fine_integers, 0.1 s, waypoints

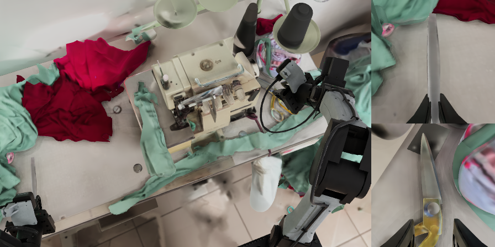R 395 -411 45, 61 26 -75, 44 -90 5, 35. L 331 325 40, 85 -15 -50, -17 -99 1, 8. Camera 62 7 1059, 31 -12 -94, -35 -94 0
39536,-41069,4537,-27559,-6706,-10672,3471,33137,32529,3997,26336,-2181,15163,781

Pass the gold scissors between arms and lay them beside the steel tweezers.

39620,-41042,4619,-27549,-6708,-10704,3492,33133,32569,3340,26457,-2177,15093,0
